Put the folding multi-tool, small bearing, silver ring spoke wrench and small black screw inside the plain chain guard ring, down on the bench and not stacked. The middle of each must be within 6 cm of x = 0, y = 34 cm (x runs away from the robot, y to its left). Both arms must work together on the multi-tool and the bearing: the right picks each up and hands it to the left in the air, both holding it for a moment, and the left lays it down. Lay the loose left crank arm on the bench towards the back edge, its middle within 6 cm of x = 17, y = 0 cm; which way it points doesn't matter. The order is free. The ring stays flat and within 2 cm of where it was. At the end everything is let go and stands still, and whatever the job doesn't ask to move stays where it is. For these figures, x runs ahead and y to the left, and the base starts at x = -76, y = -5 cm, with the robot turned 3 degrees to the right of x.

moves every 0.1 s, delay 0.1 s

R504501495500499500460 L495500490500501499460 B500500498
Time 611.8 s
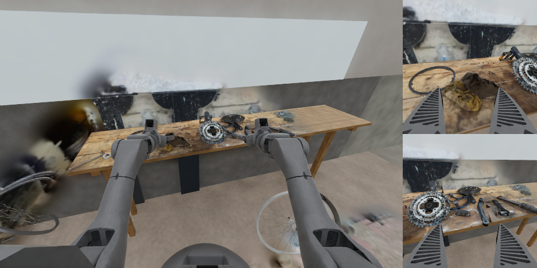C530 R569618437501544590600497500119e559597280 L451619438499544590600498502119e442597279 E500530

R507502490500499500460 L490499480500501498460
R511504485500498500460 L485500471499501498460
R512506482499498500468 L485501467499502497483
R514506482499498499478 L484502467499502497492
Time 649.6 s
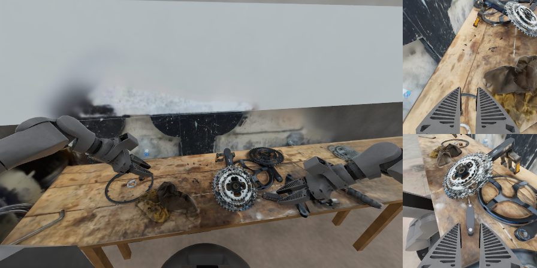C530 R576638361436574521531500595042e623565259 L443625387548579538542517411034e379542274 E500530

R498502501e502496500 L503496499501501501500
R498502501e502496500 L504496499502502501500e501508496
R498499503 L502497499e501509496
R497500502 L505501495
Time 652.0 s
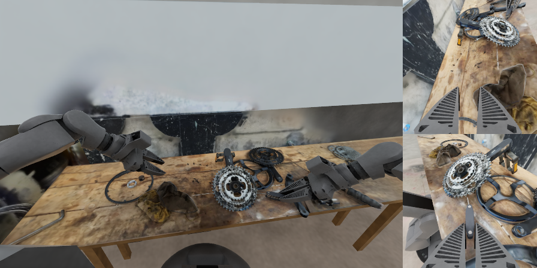C530 R580634361436573523532498595019e624561257 L462615380553576538522531408042e379544272 E500530

R505479494 L514493494503505501500
R487488496505498502490 L514493494503505501500
R472488501511497504490e496512482 L516492492504507502500e501505500
R472493497509496504490e493517483 L514493493504506501500e501506499
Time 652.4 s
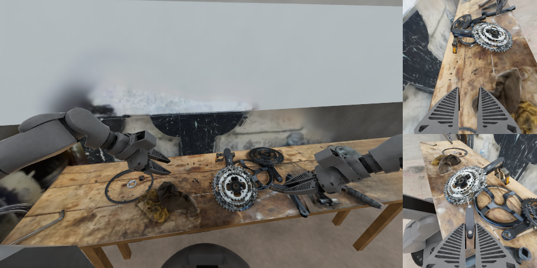C530 R577625362434569529530489595019e626558253 L467611377554575538513537408042e379544272 E500530

R469497497508497504490 L515493493503505500500
R466493503510498503490 L515494492503506501500
R464493501510498503490 L516493493504506501500
R464494501509498503490 L515493492504506502500
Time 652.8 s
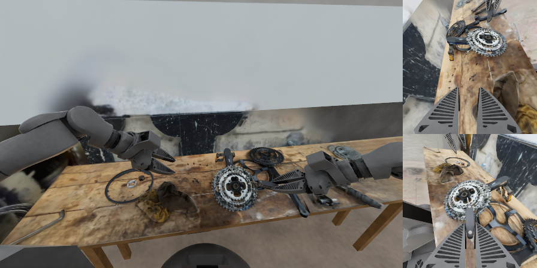C530 R564622362430562535527478594019e623564248 L473608375556574537506542409042e379545271 E500530

R463494502509497503490e490518492 L515493492503506502500
R463493503509497503490e489519494 L514493492503506501500
R461490506509498503490 L514493493504506501500
R461490506509498502490 L514494492504506502500
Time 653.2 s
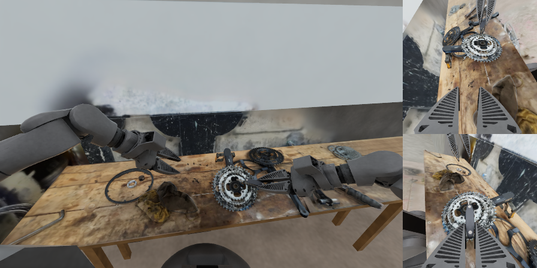C530 R550620364427555540525468591019e620569245 L478605372557573536497546411042e379544272 E500530

R463491505509498502490 L515494492504506502500
R464491505509499502490 L515493493504506502500e502504503
R462490505508499502490 L514494492503506501500e502504503
R463491505508498501490 L516494492503506501500
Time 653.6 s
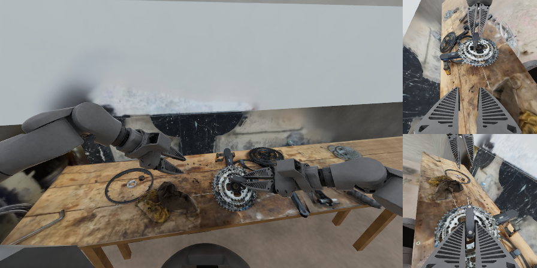C530 R535618365425549544524458588019e617573244 L483603369558573536489551414042e379544273 E500530

R465491507508499500490 L515496493504506501500
R464490507507499501490 L515496494504507501500
R465490506507499501490 L514498494503506501500
R466490508507499500490 L514501498503505501500
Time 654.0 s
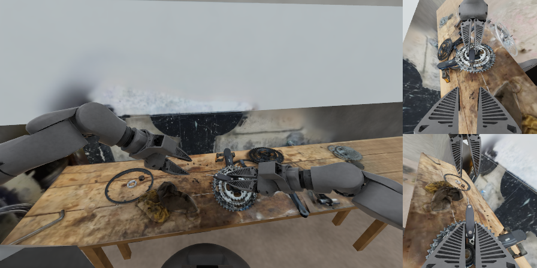C530 R521616367424545548523450584019e614577246 L488602367560573534481554418042e380545275 E500530

R468491506505499500490 L513505501503505501500
R480491506504500500490 L509503501502503500500
R484492506503500500490 L507505504
R483495504502500500490 L509509505
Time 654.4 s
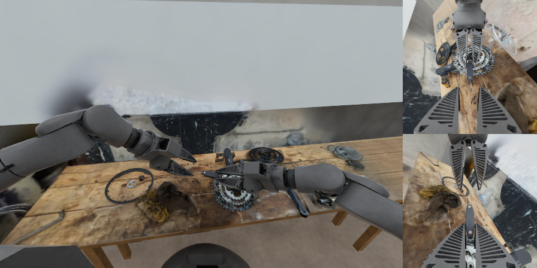C530 R512615369424543549522446581019e611580248 L492604367560572534477556421042e381547277 E500530

R488494504 L507505504
R491495503 L506503504e502499507
R490497503502500500490 L506507504e503499508
R493496502 L502504505
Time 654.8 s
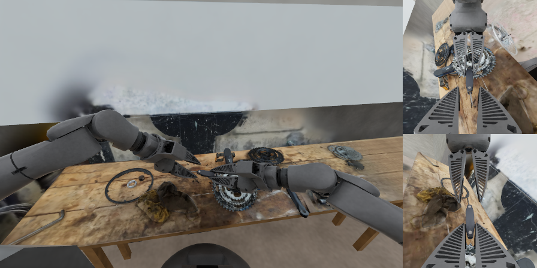C530 R507614369424542550522445581019e610582250 L495607368561572533476556421042e382549279 E500530

R495496502 L502503505
R494497502 L503505504
R495497502 L503504503
R497497502 L502503503
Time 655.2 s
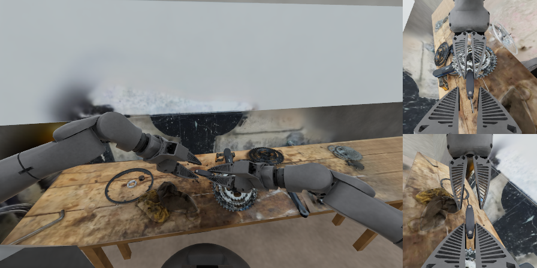C530 R506613370424542550522445580019e609583250 L496608369561572534477557421042e383549281 E500530

R499498501 L503504503
L503505503
L503504503
L502503503
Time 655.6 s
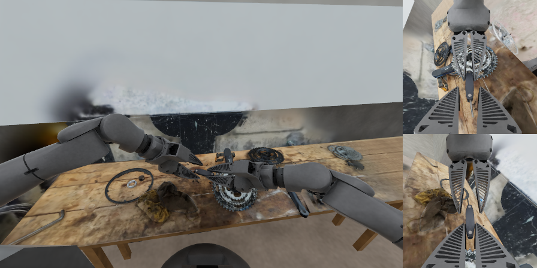C530 R505613370424542550522444580019e609583251 L497610370561572534477557421042e384550282 E500530

L501503502
L501503502
L500502501
hold
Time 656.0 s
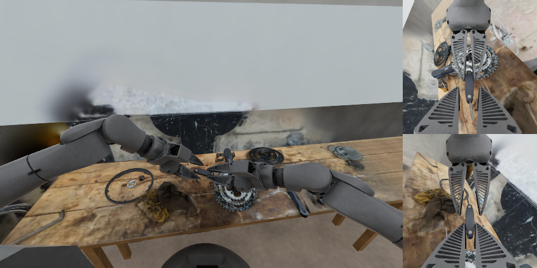C530 R505613370424542550522444580019e609583251 L498610370561572534477557421042e384551282 E500530

hold
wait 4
L500501500499500500468
L500501500499500500468
L501500499500500500485
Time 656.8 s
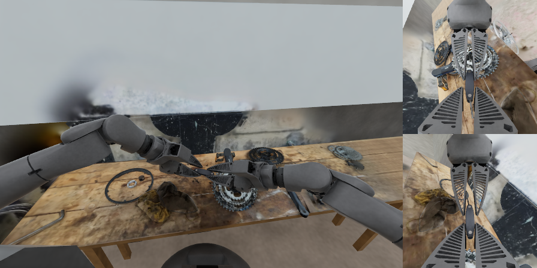C530 R505613370424542550522444580019e609583251 L497611370560572534477556420020e384551282 E500530

L501499499500500500491
L501499500500500500491
L501500500500500500491
hold
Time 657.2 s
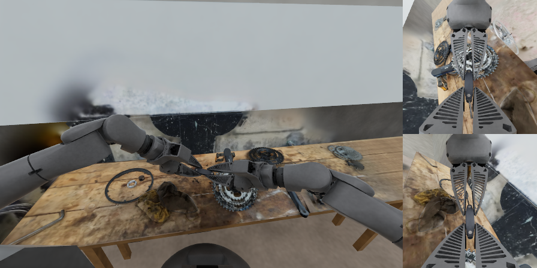C530 R505613370424542550522444580019e609583251 L497611370560572534478556420020e384551282 E500530

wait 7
R499500500500500500527
R499500500500500500527
R500500500500500500519
hold
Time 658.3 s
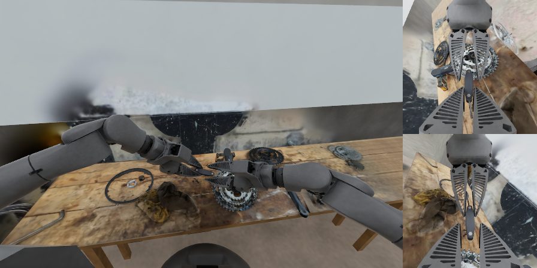C530 R505613370424542550522444580043e609583251 L497611370560572534477556420020e384551282 E500530

hold
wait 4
R509496495
R518491489
R523490481498501502500 L495494497
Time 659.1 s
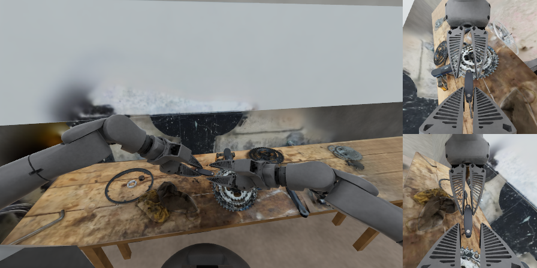C530 R509610369425541551523443579044e611581248 L497611370560572534477556420020e384551282 E500530

R525492478497503504500 L491488494
R517498481497502504500 L491491495
R516503483493505507500 L486496495497496499490
R523500488491509510500 L479495497495491496490
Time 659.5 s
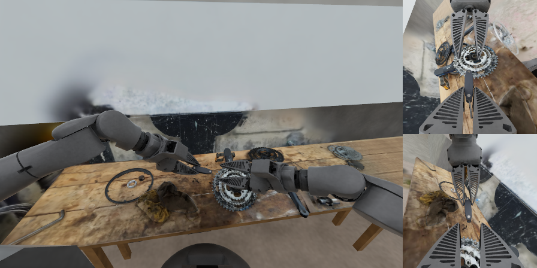C530 R518606364425538554530448580044e614576238 L494606369561572534479556420020e382548279 E500530

R527505489489511511500 L471503501493488495490
R528508490488512511500 L468512502491487495490
R528508492488512510500 L464516505491486495490
R528509493488511509500 L463517507492486496490
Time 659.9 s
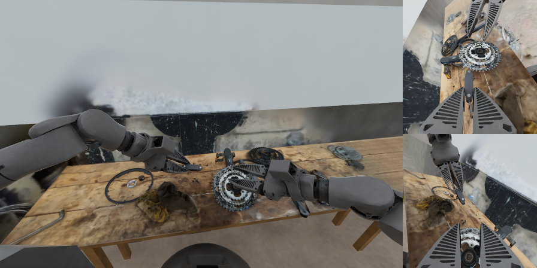C530 R530606361428535560550466580044e612576227 L483606371560570539499549413020e379545272 E500530

R517507495492507505500 L476515503495492498490
R517507496492507504500 L477514503495492497490e500511487
R523505498489509505500 L471512507495489495490e501514484
R518506497491507504500 L477514504495491496490
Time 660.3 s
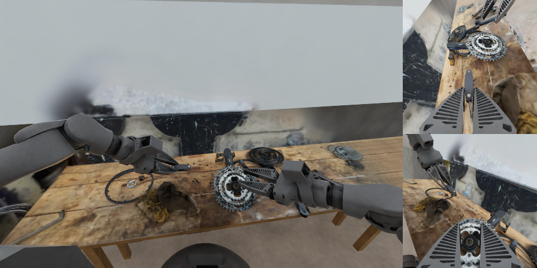C530 R539608360433538564561480576044e610576221 L471610375558570543513544411019e378546266 E500530

R518507497491507503500e495502493 L477514503494491496490
R523506498489509504500 L470511507494489496490
R518505498491507503500 L474511506496491497490
R518507498491507502500 L474511505496491496490
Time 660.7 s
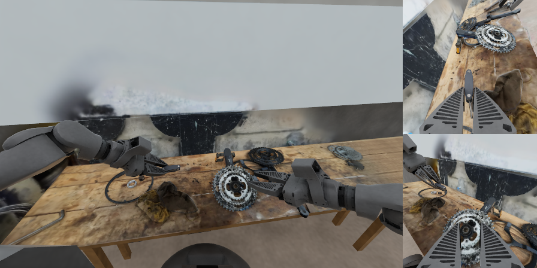C530 R546610359437543565569492572044e609576220 L462614377555570545526537411019e378549262 E500530

R522507500489509502500 L469512507495489495490
R518506499491507501500 L475511506496491496490
R518505500491507500500 L474510505496490496490
R522505502489509500500 L468510507495488495490
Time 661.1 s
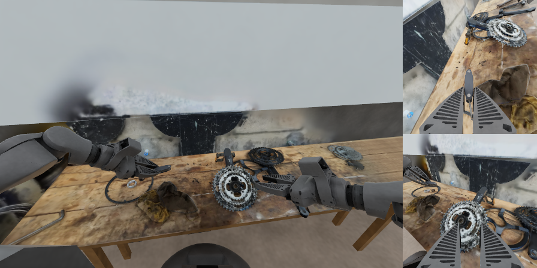C530 R554613359444551565577503564044e610576221 L451617380553569549539531413019e378551258 E500530

R517503502492507500500 L474510505496490496490
R517503502492507499500 L474509505497491496490
R521504502489509498500 L468510506496489495490
R517502502492507498500 L473509504496490496490
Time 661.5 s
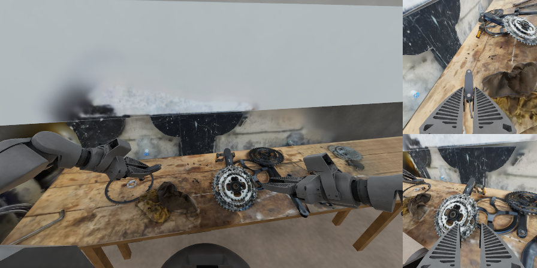C530 R563616359452561563584512553044e611577227 L440621383550569553553524419019e379553256 E500530

R518501504493507498500 L473508504496490496490
R521504503490510497500 L468509506496488495490
R518502504492508497500 L474508505497490496490
R517500505493507497500e506498529 L475508503497490496490
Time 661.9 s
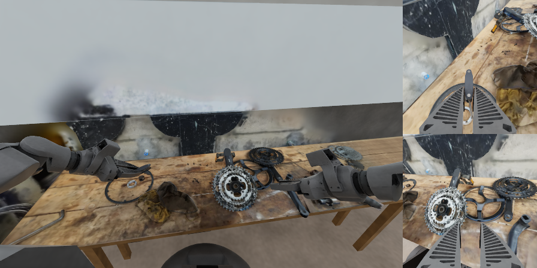C530 R570617360462570560590514541044e612579237 L429624385546569556565517426019e379556254 E500530

R521504504490509496500e513490532 L468508505497488495490
R518503504493507496500 L475508503497491496490
R520502506493508494500 L476509502497490495490
R521505504490510494500e524469521 L469509504497487494490e506513496
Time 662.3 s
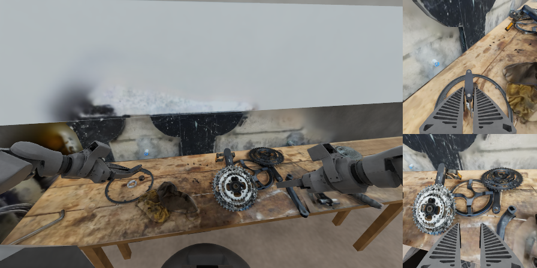C530 R576620360471578555595514529044e616575247 L419627387542569560575511435019e380558253 E500530

R521501505493508495500e525467512 L478506503498491496490
R525501508494509493500 L484507502498492496490
R522507503492510493500 L481508503498491496490
R520501506495507494500 L486506502498493497490
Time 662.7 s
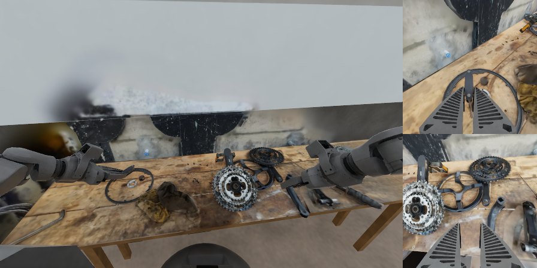C530 R584622361484587548598509515044e623563252 L411630388537569562584505445019e382562252 E500530

R517499506497506495500e513467509 L492506501499494497490
R515501505496506496500e512468510 L494507501499494497490
R513505501496505496500 L496507500499496497490
R511499504498504497500 L498507500
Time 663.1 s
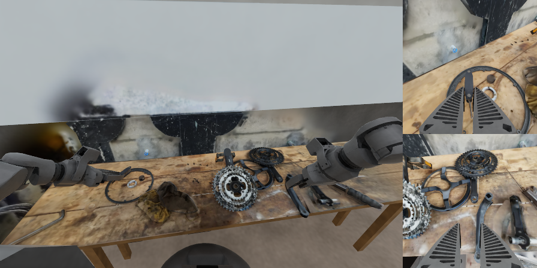C530 R589623362493590544600504508044e628553256 L408633389535569564587501451019e383564251 E500530

R508499504498503498500 L499508500
R508499504499503498500 L500507500
R506498504e498505505 L499505500
R504500502499502499500e498507505 L499505500
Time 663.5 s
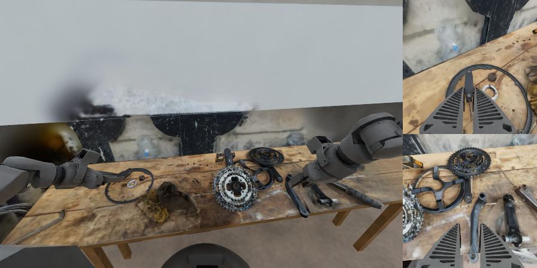C530 R592623363497591542600501504044e629548258 L408635389535568564587500452019e384565251 E500530

R503500502498502499500 L499507500
R505496504 L499506500
R506495505e499502503 L499505500
R504499502500502499500 L499505500
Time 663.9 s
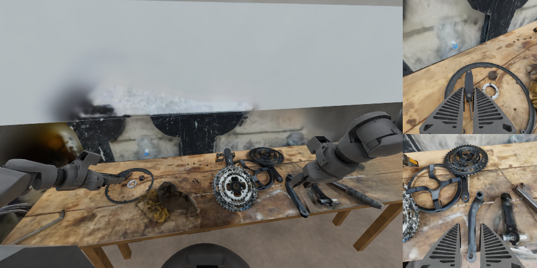C530 R594623363499591540600500502044e629549260 L408637389535568564587500452019e384566251 E500530

R502500501 L499504500
R500499502
hold
hold
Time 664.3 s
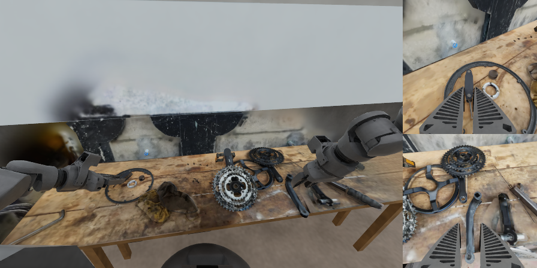C530 R594624363500592540600499501044e629549260 L408638389535568564588500452019e384566251 E500530

hold
hold
hold
hold
R500503501 L500500500500500500514
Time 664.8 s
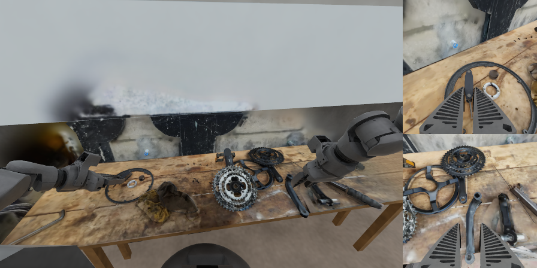C530 R594623364500592540600500501044e628550261 L408638389535568564588500452019e384566251 E500530

R500507503 L500500500500500500512
R501510507500499500500 L500500500500500500509
R501511509
R501510511501499500500e493517508 L500489500
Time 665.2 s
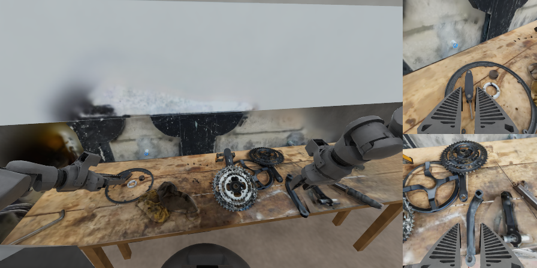C530 R594628365499592539600500502044e628552262 L408638389535568564588500452029e384565251 E500530

R500513509e492519508 L500478500
R499513508 L506471500499504502500
R499511507 L514471499497508504500
R500508506 L524477501497510505500
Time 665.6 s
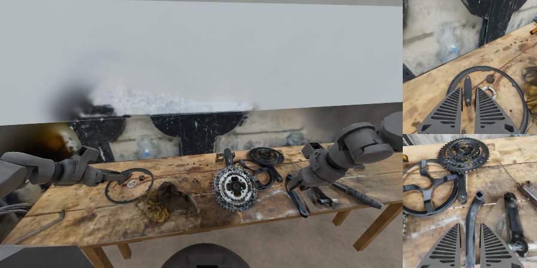C530 R594634368499592540600500502044e626557264 L411629388537570561585502447029e382562254 E500530

R500506504 L532484501497511506500
R500505502 L530487501497510505500
R501505502 L529487503498510505500
R501505502 L532489503498510505500
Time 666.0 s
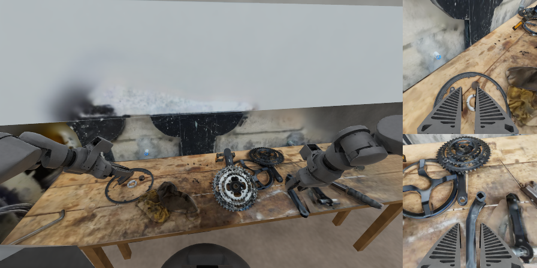C530 R594636369499592540600500502044e624559265 L424626388540576552576505435029e380555262 E500530

R501505502 L532488503498510506500
R501504502e500498503 L531487504499510506500
R501504501e501497503 L532487505499511506500
R503501503 L530489505499510506500
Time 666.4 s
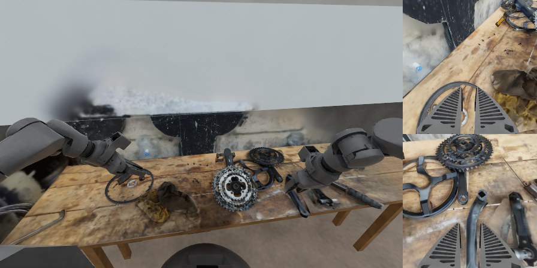C530 R594638369499592539600500503044e624560265 L439626387541581541564507423029e381551273 E500530

R502502503 L529487506500510506500
R501503502 L532488505499511506500
R501502502 L529488506499509505500
R501502502 L530486508500509505500
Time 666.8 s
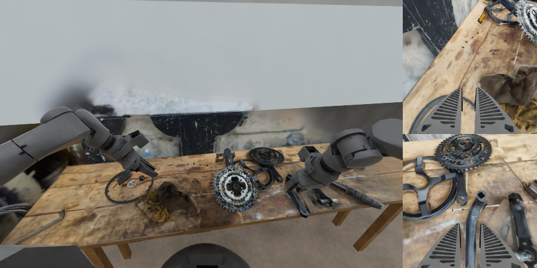C530 R594639370499592540600500502044e624560265 L451625387540586533551509414029e384547285 E500530

R501503502 L534490505500512506500
R501502501 L528489506500510505500
L528489507500510505500
L532493505499511506500
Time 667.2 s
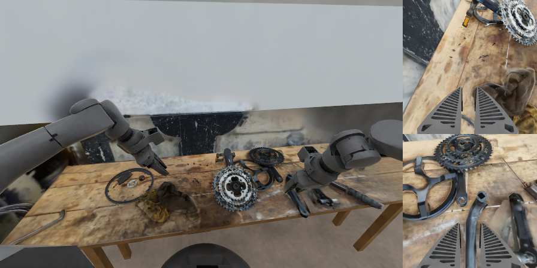C530 R594639370499592540600500502044e624561265 L463625386537590525536511407029e389544296 E500530

L526491505500508504500e513480527
L526491506500509505500e515476528
L527493507500512508500
L523490508501509505500
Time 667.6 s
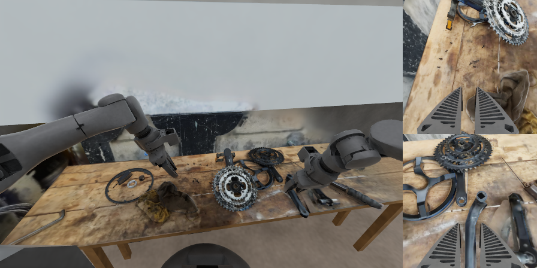C530 R594639370499592540600500502044e624561265 L474626385531594517520511403029e397538308 E500530

L525492506500510504500
L529500502499513507500e530475530
L536498502499515509500e538469533
L535491509500515509500
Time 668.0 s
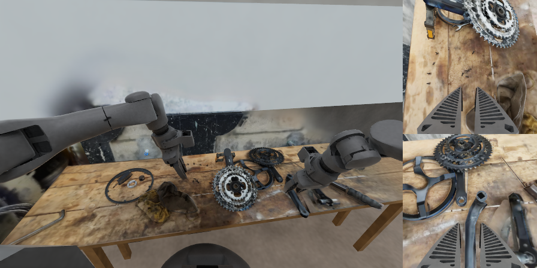C530 R594639370499592540600500502044e624561265 L484628384523597509502509400029e409531319 E500530

L535495506500516509500
L534500502499516509500
L533503501499515509500e551476519
L530503501499513508500e550475514
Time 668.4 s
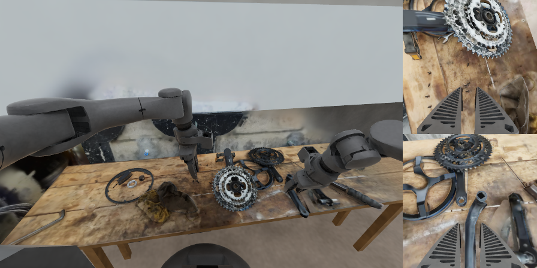C530 R594639370499592540600500502044e624561265 L496631384511599502479505402029e426524328 E500530

L521495505501508504500
L518497502501507504500
L514504498499507505500e531488503
L514502499499506503500e528485502
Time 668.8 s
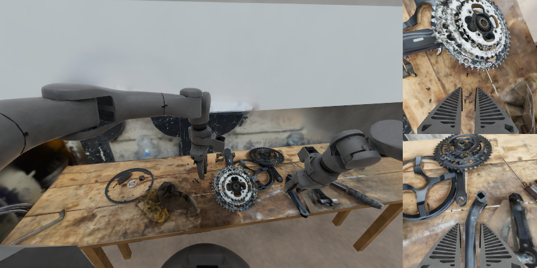C530 R594639370499592540600500502044e624561265 L502633384503600501468502405029e440519331 E500530

L512497504501504502500
L510499503501503502500
L509501499500503502500
L504500499e516488499
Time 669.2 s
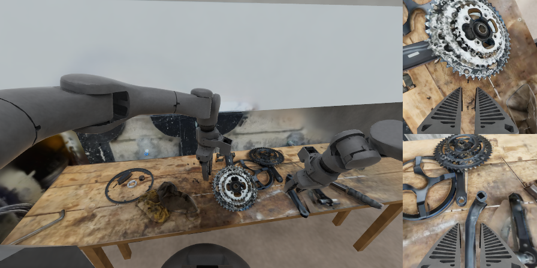C530 R594639370499592540600500502044e624561265 L507633384501600502463502407029e448515331 E500530

L504501500499502501500e517486498
L507496505501502501500
L507498502
L505500499500502501500
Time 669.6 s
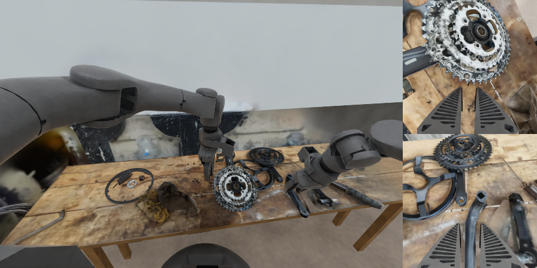C530 R594639370499592540600500502044e624561265 L508633384499600501461501408029e454513330 E500530

L504501500e516492497
L503500499e513492498
L503494504
L502497501
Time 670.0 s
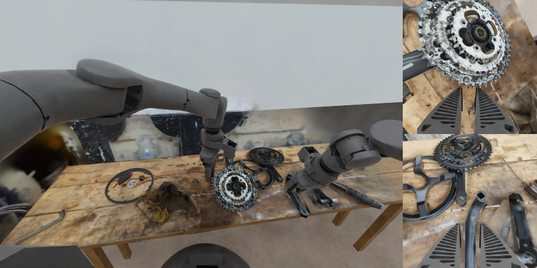C530 R594639370499592540600500502044e624561265 L509634384498600501460500408029e456511330 E500530

L502498500
L501498500
hold
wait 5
R500500500499499500460 L501504500500500501491
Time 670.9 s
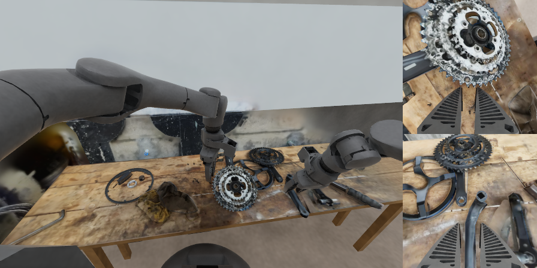C530 R594639370499592540600500502044e623561266 L509634384498600501460500408029e457511330 E500530

R500500500499499500460 L502508500500501501491
R499500500500500500477 L501511500
R499500500500500500479 L499511500
R499500500500500500479 L498511501e512500498
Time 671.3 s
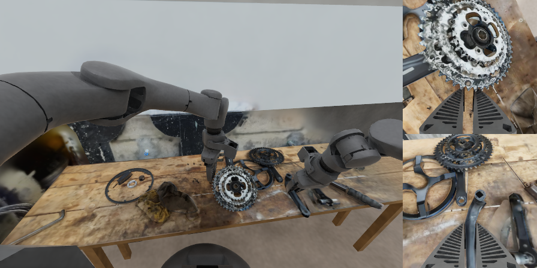C530 R594639370499592539600500503022e623561266 L510636384498600501459500409020e459512329 E500530

R500500500500500500479 L498511501e512499498
L500504504
L499503501
L498505500
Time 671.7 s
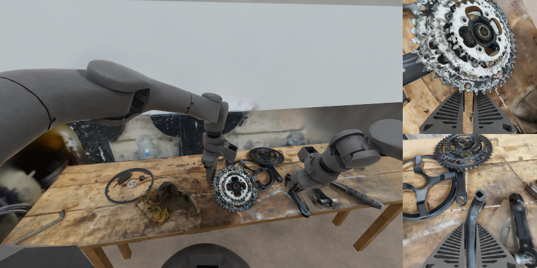C530 R594639370499592539600500503022e623561266 L510639385498600501459500409020e461512329 E500530

L498508500
L498508500e509501498
L498506500e509499498
L500500503
